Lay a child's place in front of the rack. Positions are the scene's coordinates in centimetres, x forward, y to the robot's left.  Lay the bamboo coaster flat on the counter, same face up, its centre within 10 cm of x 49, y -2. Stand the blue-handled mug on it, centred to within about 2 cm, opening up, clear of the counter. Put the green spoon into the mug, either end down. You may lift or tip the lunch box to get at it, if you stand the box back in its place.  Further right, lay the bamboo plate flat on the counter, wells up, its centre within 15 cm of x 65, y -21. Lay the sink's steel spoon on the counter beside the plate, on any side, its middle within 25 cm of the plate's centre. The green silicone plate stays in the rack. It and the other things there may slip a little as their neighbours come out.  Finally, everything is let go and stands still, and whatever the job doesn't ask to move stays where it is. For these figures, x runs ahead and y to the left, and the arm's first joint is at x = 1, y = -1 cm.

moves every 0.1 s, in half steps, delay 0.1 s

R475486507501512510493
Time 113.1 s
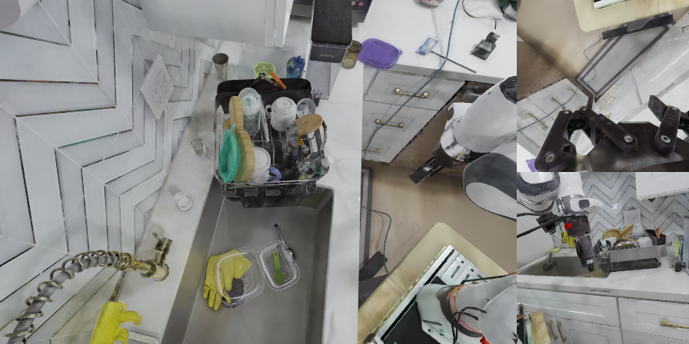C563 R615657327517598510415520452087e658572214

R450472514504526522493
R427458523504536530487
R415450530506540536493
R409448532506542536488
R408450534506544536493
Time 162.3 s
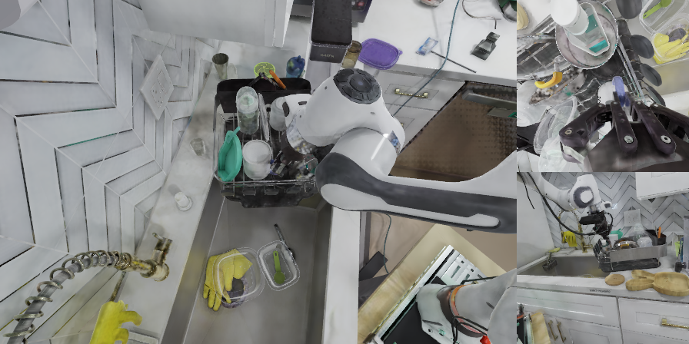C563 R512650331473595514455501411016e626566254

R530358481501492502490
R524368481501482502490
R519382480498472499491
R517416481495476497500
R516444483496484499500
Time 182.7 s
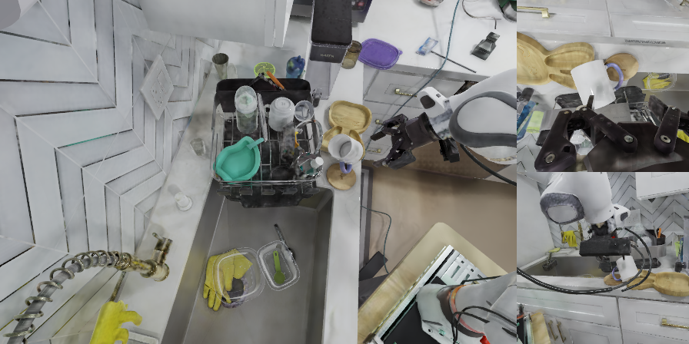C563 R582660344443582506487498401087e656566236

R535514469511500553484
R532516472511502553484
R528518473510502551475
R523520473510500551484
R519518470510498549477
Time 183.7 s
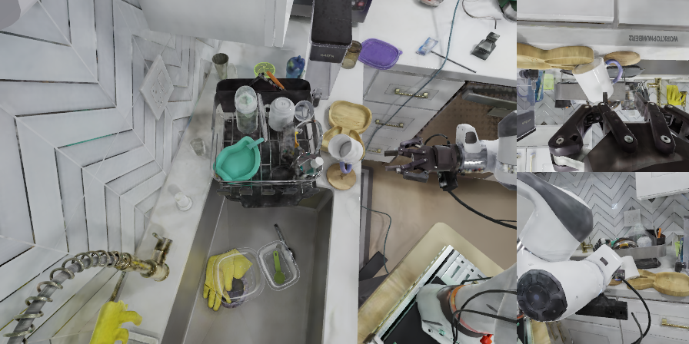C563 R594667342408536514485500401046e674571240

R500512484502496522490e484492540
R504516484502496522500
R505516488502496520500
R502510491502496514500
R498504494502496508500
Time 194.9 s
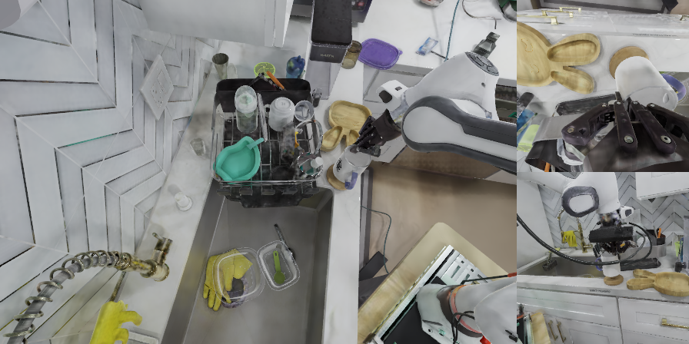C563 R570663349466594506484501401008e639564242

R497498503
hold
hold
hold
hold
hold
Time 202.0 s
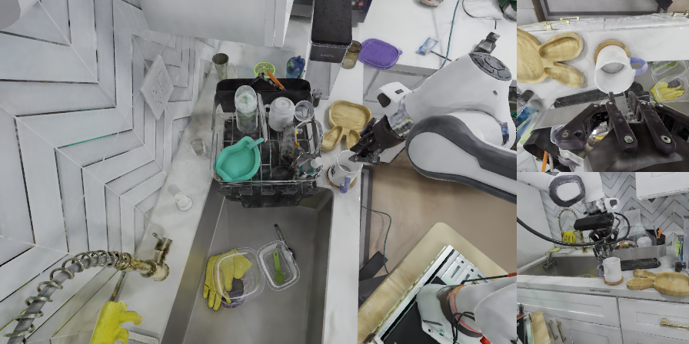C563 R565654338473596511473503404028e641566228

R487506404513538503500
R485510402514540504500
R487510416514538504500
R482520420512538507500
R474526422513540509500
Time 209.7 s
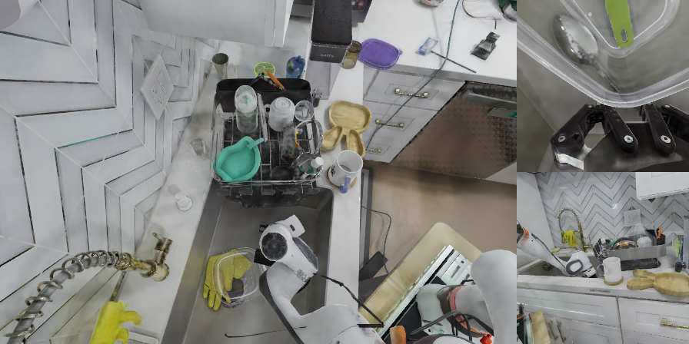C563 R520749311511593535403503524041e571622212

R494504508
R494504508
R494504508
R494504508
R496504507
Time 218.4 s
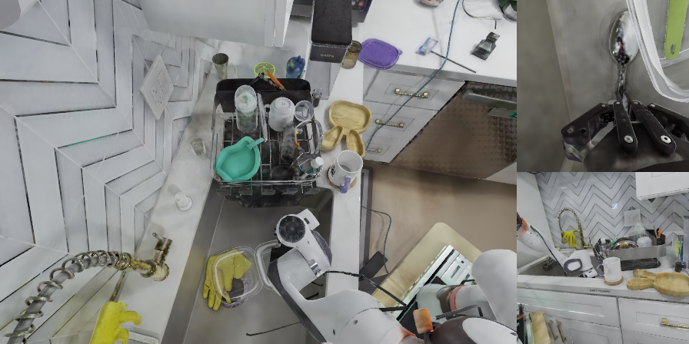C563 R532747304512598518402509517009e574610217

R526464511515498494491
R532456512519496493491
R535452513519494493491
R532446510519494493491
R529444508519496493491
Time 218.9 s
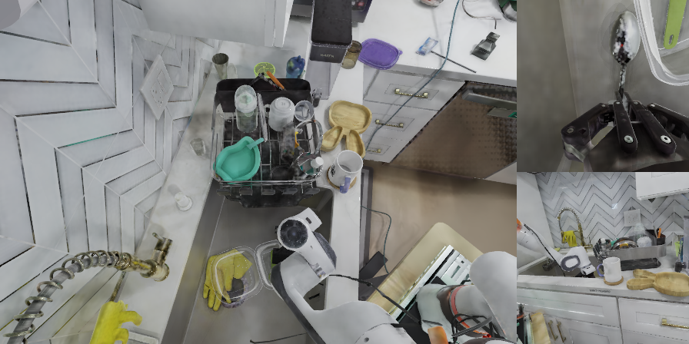C563 R534740306514596525402510515009e578609211

R524440504517498493491
R521438500516500491491
R519434495514500492491
R519432493512502490491
R521432492512502490491
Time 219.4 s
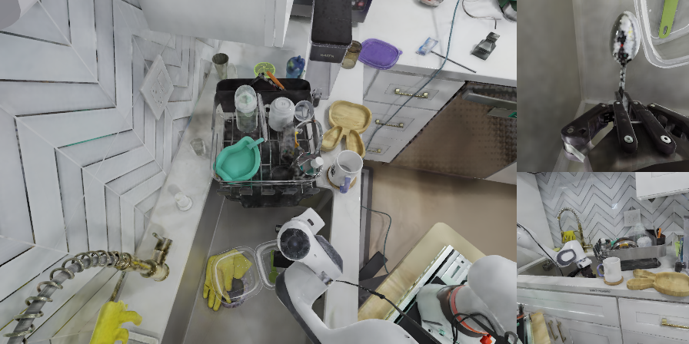C563 R533727307515593535401511512009e584606204

R521432494514502490491e539500454
R525454499510504491491e525504464
R526478503508504492491
R529496508506504492491
R530504512506504492491
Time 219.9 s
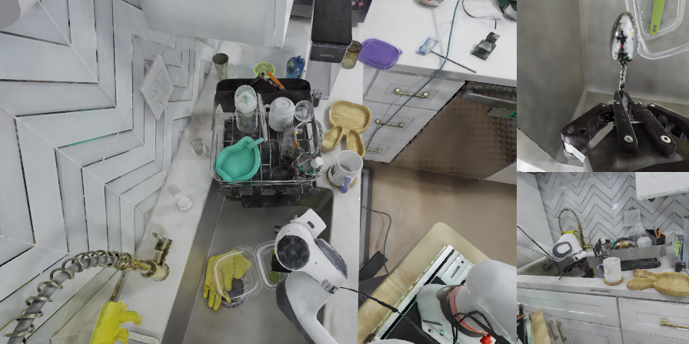C563 R532717305516591538401512512009e589605198

R530506510504504493491
R529504508504504493491
R523504506503504495491
R515502502
R506502498
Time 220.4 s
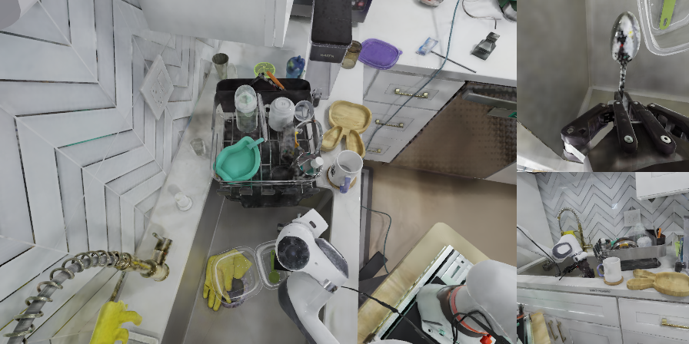C563 R535717306519589540402515514009e589606197

hold
R499502496
R499502496
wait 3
R503458481499502502491
R506414461497504503491
R510376445495506505491
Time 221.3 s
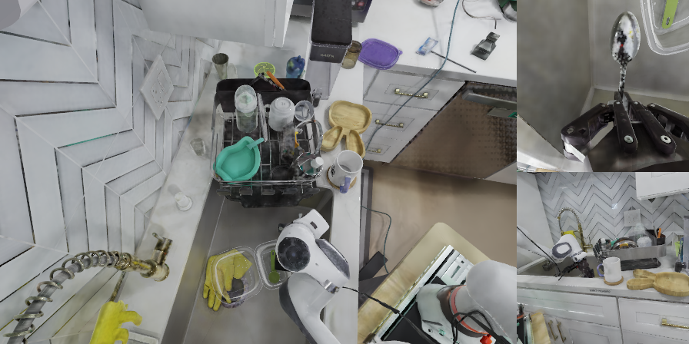C563 R536715306520589541402515515009e591606196

R511360435491506507491
R522366440490506509491
R533378453490506509491
R550388478490506509491
R561394495491504511491
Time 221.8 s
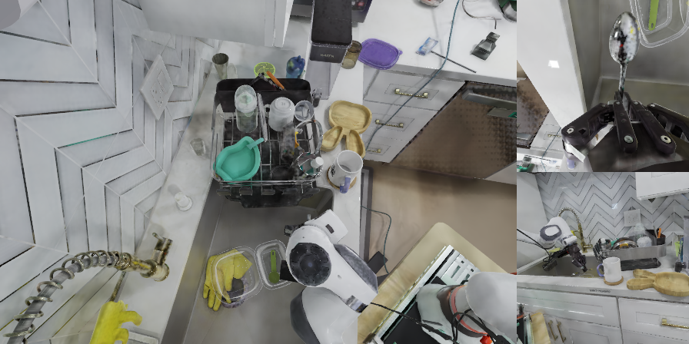C563 R538689296518590539402511519009e607599188

R577398516489504513491
R588402531490500515491
R597410548492498515491
R602416559494496516491
R592430561496496514491
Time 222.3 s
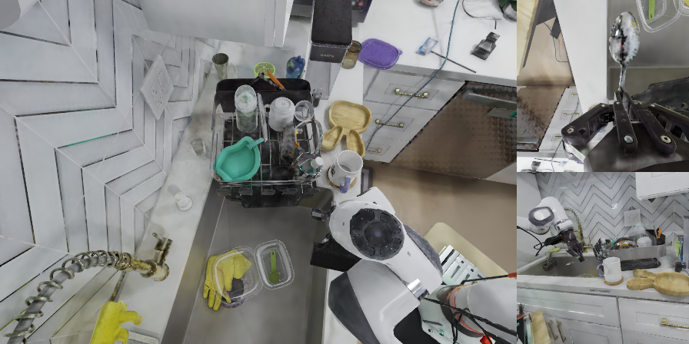C563 R552668301510593534403502522009e621592186

R582442562497496511491
R568454558500496506491
R561462562500496506491
R557464569
R555468576501498504491
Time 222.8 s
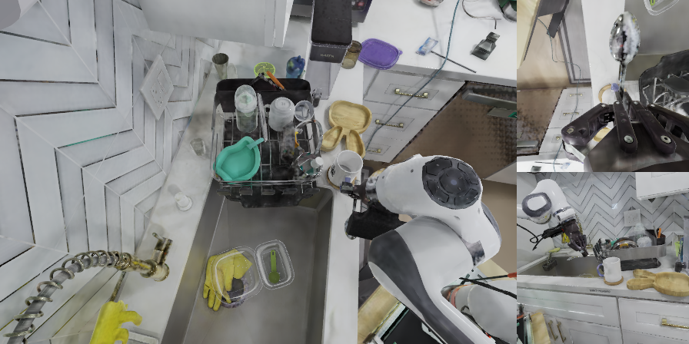C563 R565658312503595532403495523009e626589188

R552472587501498504491
R546478595499496504491
R539480601499496504491
R531484610499496504491
R524486614499496504491
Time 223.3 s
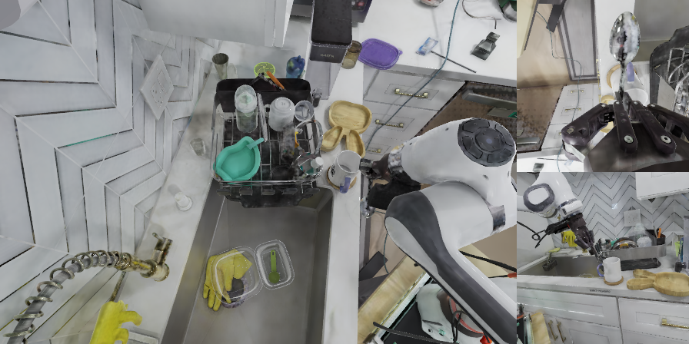C563 R576653325501595532403493524009e622586193

R520490617499494504491
R512492594499494504491
R511492597497494505491
R512492601499494504491
R514490610
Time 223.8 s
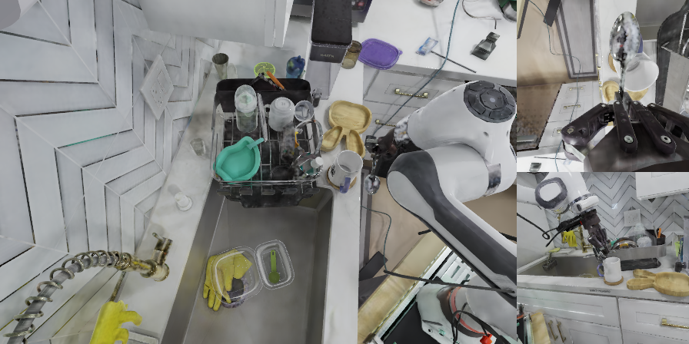C563 R581652340500595531403492524009e617579205

R510492595
R509496599499496502491
R508498604
R511500613
R506500596501496504491
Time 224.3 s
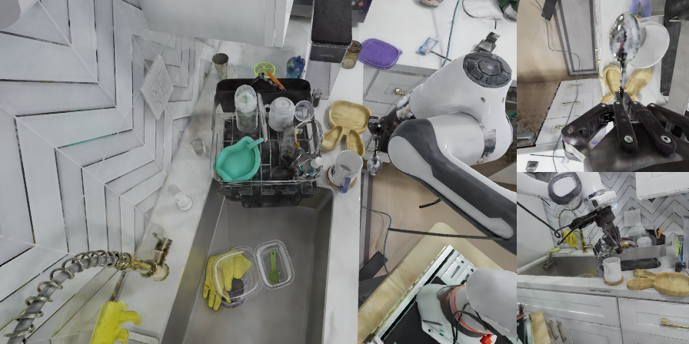C563 R585652354499595530404491525009e616573219

R507502600502496506491
R507502604502496506491
R509502614502496506491
R504502595502496506491
R503504599502496506491
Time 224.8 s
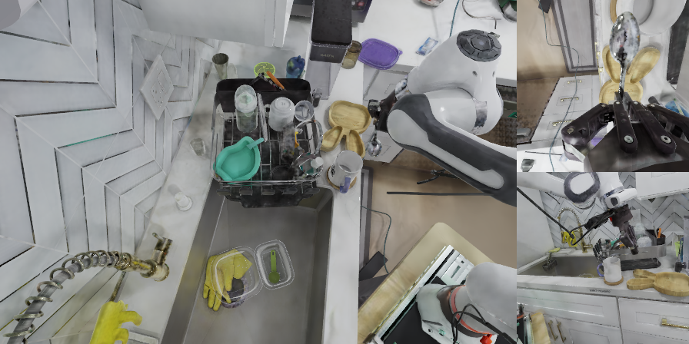C563 R588653368499596529404491525009e617569235

R503506605502498508491
R503508615502498508491
R500504596502500508491
R499506600501500510491
R498508604503500512491
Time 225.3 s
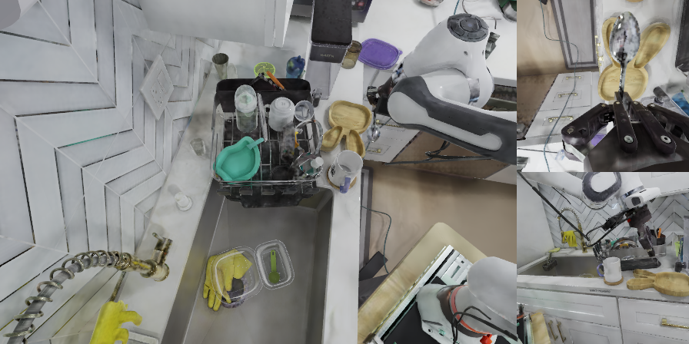C563 R591655382499596529403492524009e624567252

R499510615503500512491
R494506595502500514491
R492510598502500516491
R494512604502500516491
R494516610502502516491
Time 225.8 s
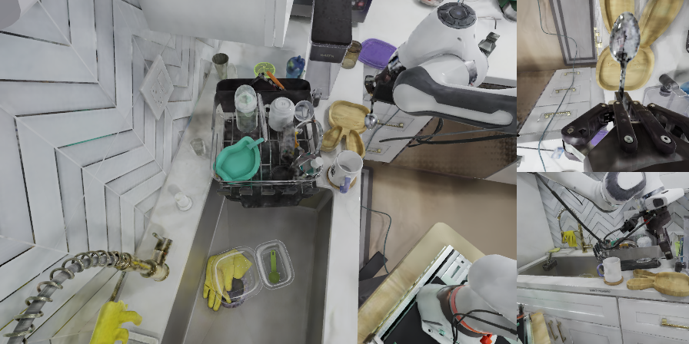C563 R593658397499595530403492525009e637568269

R490514590500502515491e554542597
R490520590497502513491e542548596
R495522593499500511491
R498524602500502508491
R499520585498502507491
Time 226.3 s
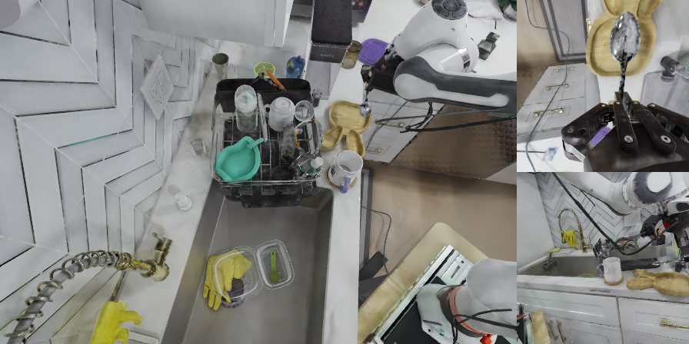C563 R593662412495595531404487525009e646575285

R502524589498502507491
R504524595498502507491
R505526605500502506491
R504522586500502506491
R502526589498502507491
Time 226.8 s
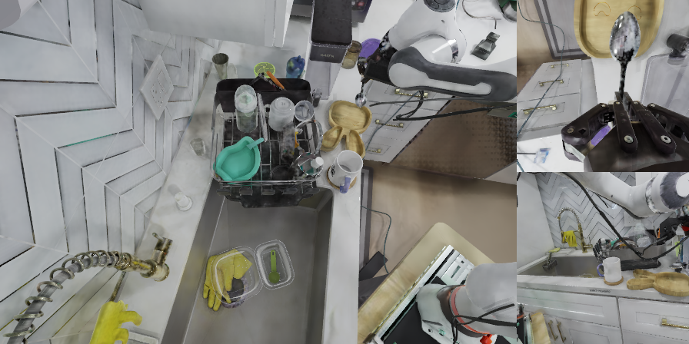C563 R594666426493595531405485526009e648584298

R506528594498502507491
R507528604500502506491
R507524590
R507534590
R508538589499500504491
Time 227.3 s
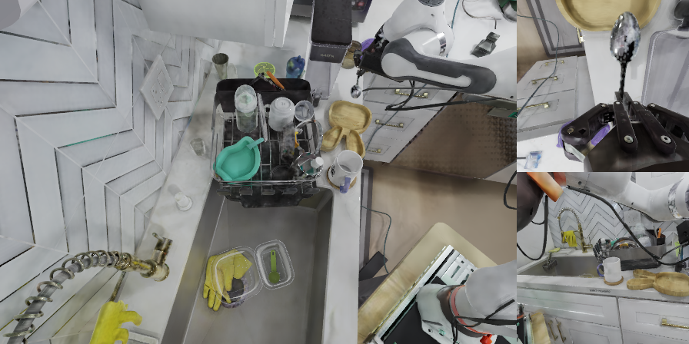C563 R594671439491595531406482528009e647596309

R510540587
R509532568
R508538550
R509540533
R511538524
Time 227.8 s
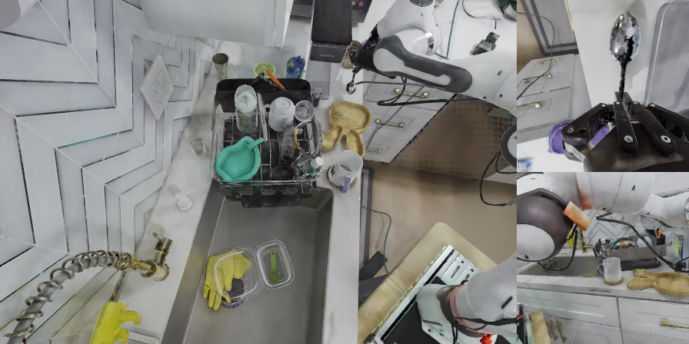C563 R594678449490595531406481529009e643608317

R512536520
R512530520
R511524518
R509522518
R509520518
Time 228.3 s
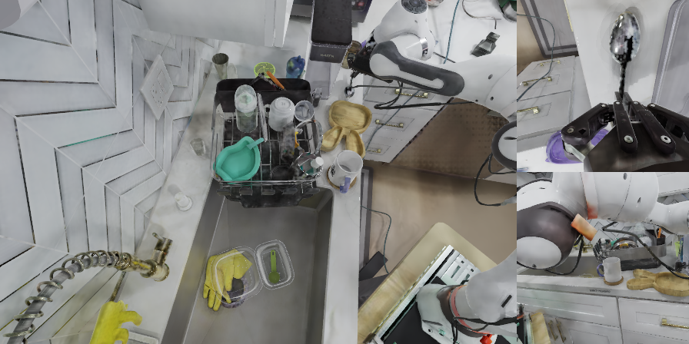C563 R594684450490595529406481529009e643611319

R509522518505496503491
R508520521505496503491
R510516520505498503491e495508504
R509510518504498501491e494506502
R507504517505498503521
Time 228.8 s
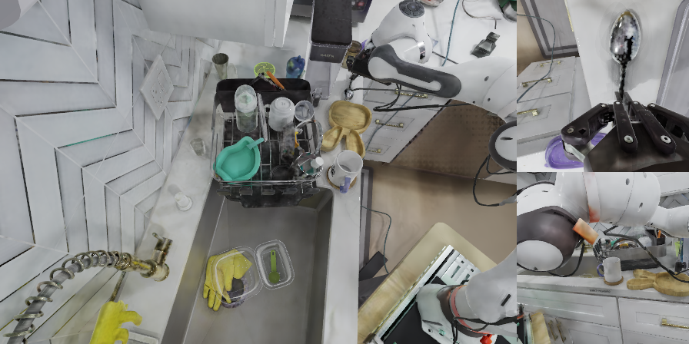C563 R594687450491595529406482529009e643612319

R504498513505496503521
R504496513505496505520
R507498510503498503512
R505500505
hold
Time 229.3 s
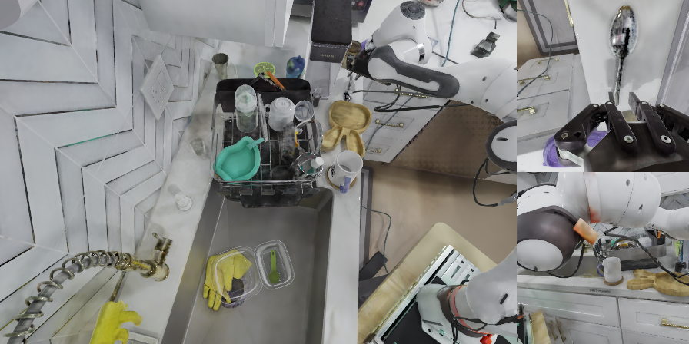C563 R595687452490594531406480528030e642613319

hold
hold
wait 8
R504458484498498499500
R508416471
R504390432490488494500
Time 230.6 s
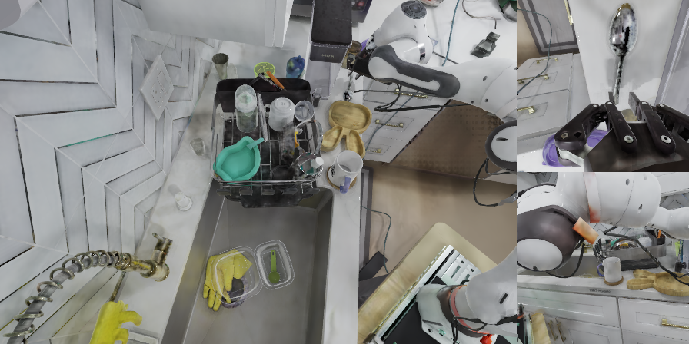C563 R595685453489594532406479528029e642611319

R501380394481478491500
R498402376476472488500
R500426373473470487500
R499448378475470484500
R502470404480476487500
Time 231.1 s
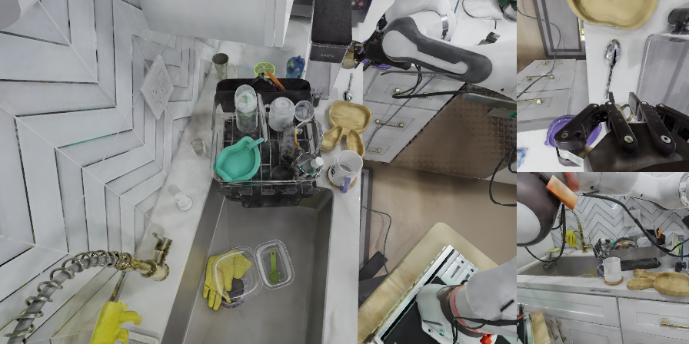C563 R593666439489597522403485516029e644600312

R501472408480476489500
R503466406480476489500
R500458398478474489500e497454459
R505460413483478490500
R504456412482478488500
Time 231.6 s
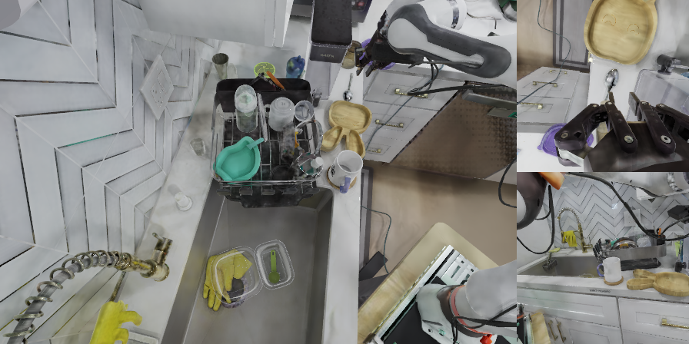C563 R590660424491599510400491503029e643593307

R505454407482476486500
R501452402480472487500
R499458417483478490500
R499458417483478490500
R500456413482476488500
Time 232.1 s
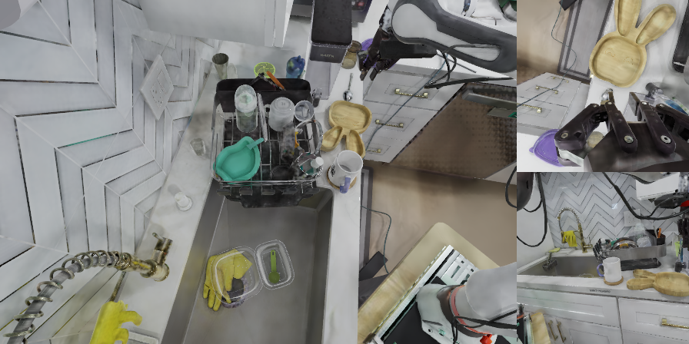C563 R588652410496600499401496489029e641588302

R500452404480472487500
R501458421485478490500
R498456419485478490505
R497454416484476488505
R497452407482472486500
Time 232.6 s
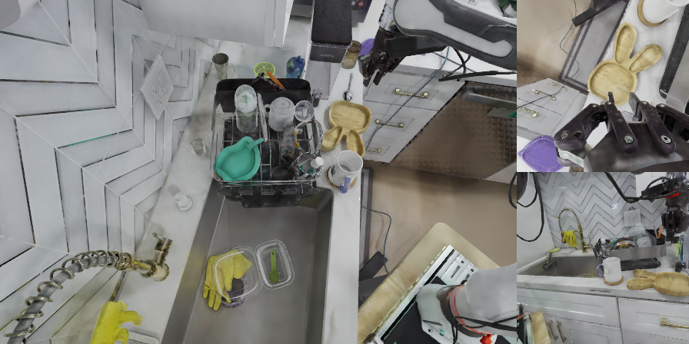C563 R586645397502599489403499475032e640584299

R498460426487478489500
R495460424487476489500
R494462421487474489500
R491462409486472487500
R495470431490478488500e483478468
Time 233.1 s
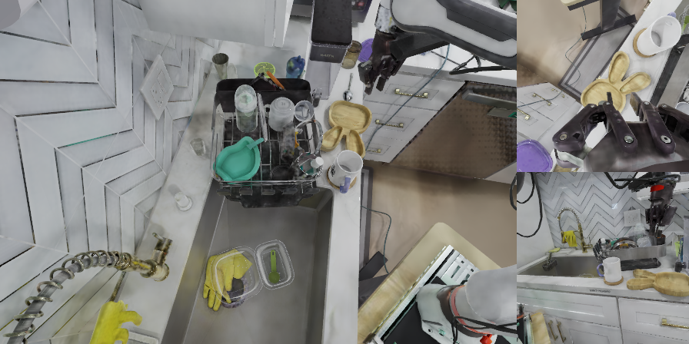C563 R583639383510598480408501460035e637581295

R491472426492478486500
R490474420492474486500
R487472410491470484500
R484474405493468481500
R481478402495466481500
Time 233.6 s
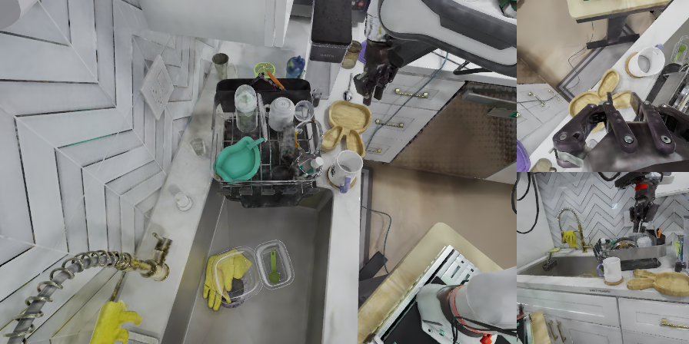C563 R578635369519595477416504446035e633578290

R479480402496466480500
R493486429500476484500
R492490434501476483500
R489494432501472483500
R480496422501468481500
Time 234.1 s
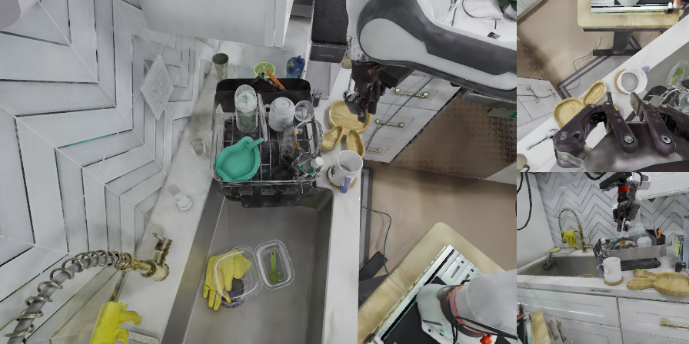C563 R571633354530593479427508432035e630574283

R489494439503474482500
R487494439505474482500e479480448
R485496440507472481500
R477498434509468481500
R485496448510474483500
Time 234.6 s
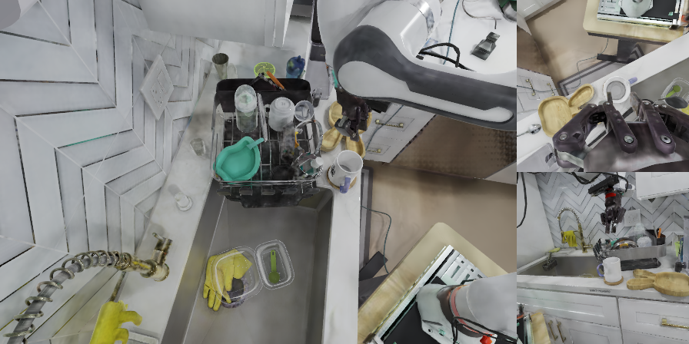C563 R563635341539591483440511421035e626572276

R483496449512472482500
R479498448512468484500
R471502440512466482500
R479500456511472487500
R475502455511472487500
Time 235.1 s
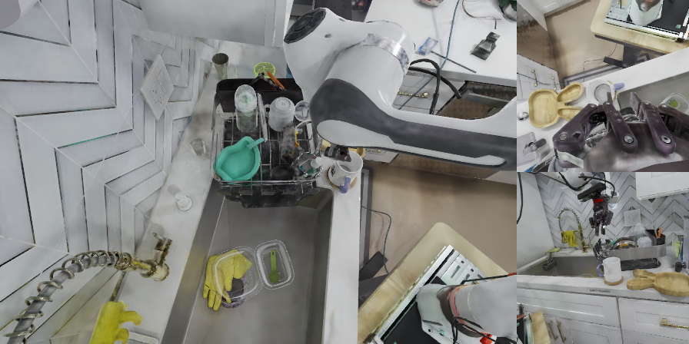C563 R556636328548588493455517412035e623571271

R472502452510470485500
R464504446512466484500
R471500456511472487500
R468506453509472487500
R468510453508474485500
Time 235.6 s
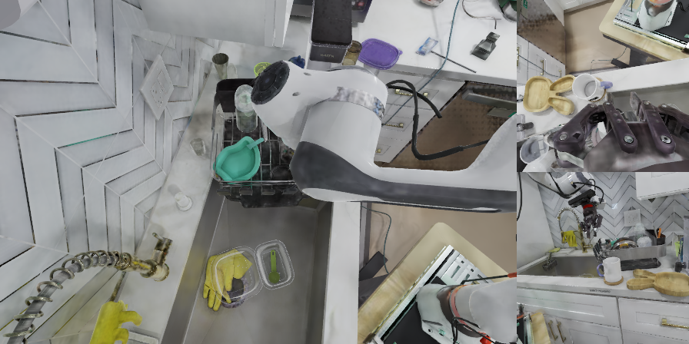C563 R549639316554584505473523407035e620570267

R462518446508472485500
R470512461507478488500
R467518457505480488505
R465524456505480488505
R457530452505480488500
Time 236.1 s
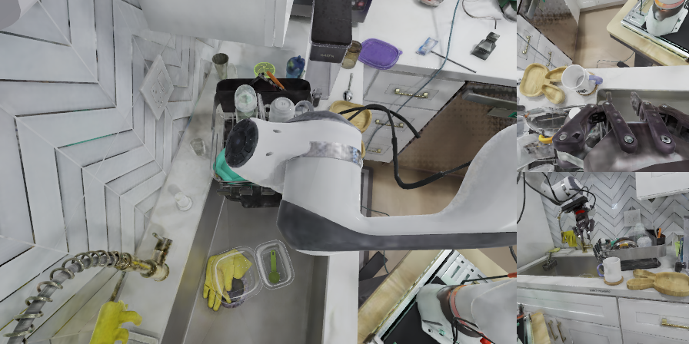C563 R543643306558580515490525404037e616572268

R454540447505480488500
R453548445506480490500e452530528
R456550446506482490500e449532525
R459554451506484490500
R460558455504486491500
